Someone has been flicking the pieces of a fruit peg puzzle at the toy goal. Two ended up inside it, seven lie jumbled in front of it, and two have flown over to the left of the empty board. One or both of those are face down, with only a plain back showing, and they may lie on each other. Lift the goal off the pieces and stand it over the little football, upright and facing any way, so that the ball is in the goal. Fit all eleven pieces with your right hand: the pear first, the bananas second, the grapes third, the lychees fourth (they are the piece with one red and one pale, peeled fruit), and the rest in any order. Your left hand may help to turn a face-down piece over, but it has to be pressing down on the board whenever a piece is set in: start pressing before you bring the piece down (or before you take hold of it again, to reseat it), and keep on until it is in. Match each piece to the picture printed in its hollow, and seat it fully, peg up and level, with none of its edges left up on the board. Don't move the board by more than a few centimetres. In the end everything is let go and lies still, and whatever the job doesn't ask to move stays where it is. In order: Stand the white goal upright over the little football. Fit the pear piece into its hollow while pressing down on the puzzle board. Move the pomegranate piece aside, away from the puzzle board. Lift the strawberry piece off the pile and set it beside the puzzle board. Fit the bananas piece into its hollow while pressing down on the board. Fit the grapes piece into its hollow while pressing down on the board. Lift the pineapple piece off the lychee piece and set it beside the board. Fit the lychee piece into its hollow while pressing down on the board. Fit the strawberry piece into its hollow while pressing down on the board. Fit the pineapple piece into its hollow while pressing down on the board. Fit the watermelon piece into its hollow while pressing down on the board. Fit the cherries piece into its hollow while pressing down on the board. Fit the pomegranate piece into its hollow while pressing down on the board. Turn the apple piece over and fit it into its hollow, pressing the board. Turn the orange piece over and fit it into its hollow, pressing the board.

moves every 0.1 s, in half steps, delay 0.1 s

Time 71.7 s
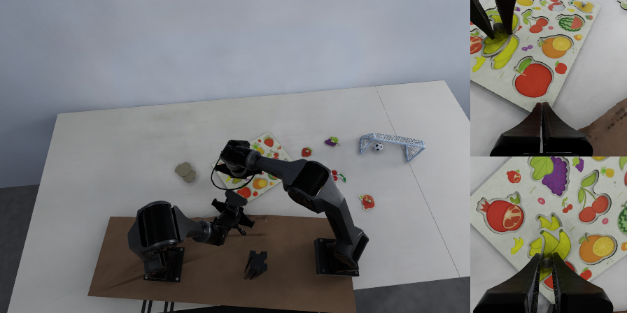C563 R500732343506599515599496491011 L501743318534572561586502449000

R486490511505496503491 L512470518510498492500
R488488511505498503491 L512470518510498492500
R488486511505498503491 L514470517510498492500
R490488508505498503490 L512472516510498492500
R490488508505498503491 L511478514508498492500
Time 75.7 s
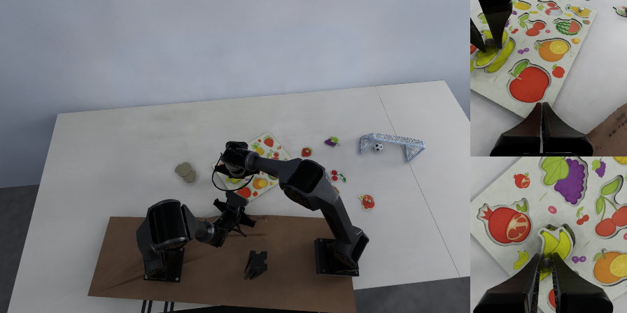C563 R498739347502599517600499493011 L503744320538568563586500449000

R505506497 L492512494495500505500
L492512494495500505500
L492512494495500503500
L492512494495500503500
L492512494495500503500
L492512494495500503500
L492512494495498503500
R500502502500500502491 L492512494495498503500
R501504504499500504490 L492512494495498503500
R501508506 L494512493
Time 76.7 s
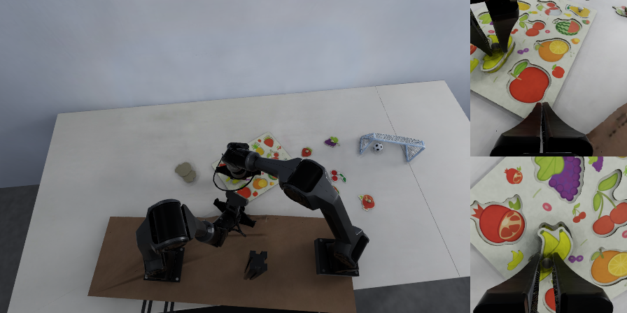C563 R499741346502599515600499493011 L503744320538568563586500449000

R501510506499502506490 L494512493
R501508506 L494512493
R499508504 L494512493
R498504502 L494512493
L494512493
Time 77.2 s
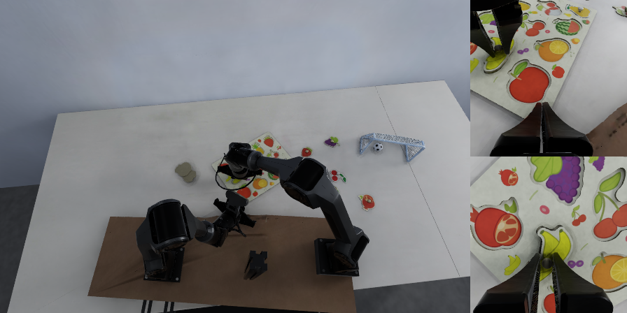C563 R500742347500599515600502492011 L503744320538568563586500449000

L494512493
L494512493
L494512493
L494512493
L494512493
L494512493
L494512493
L494512493
L494512493
L494512493
L494512493
L494512493
R498500500 L494512493
R498502500 L494512493
R498504500 L494512493
R498504502 L494512493
R498504502 L494512493
